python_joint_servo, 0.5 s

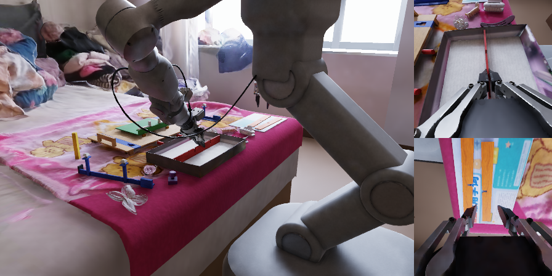R joints -128 -58 13 96 49 13 -8, 320 -453 77, 1 0 -100, 99 12 1, 50. L joints 28 -33 56 -102 -25 10 23, 282 58 28, 7 -64 -76, -100 -10 0, 4. Camera -461 948 466, 59 -73 -33, -78 -63 0
right.servo_j([-2.232, -1.012, 0.221, 1.679, 0.856, 0.234, -0.139])
right.gripper.move(0.050)
left.servo_j([0.491, -0.577, 0.971, -1.773, -0.443, 0.170, 0.407])
left.gripper.move(0.004)

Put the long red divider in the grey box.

left.servo_j([0.494, -0.583, 0.971, -1.768, -0.444, 0.169, 0.404])
left.gripper.move(0.000)
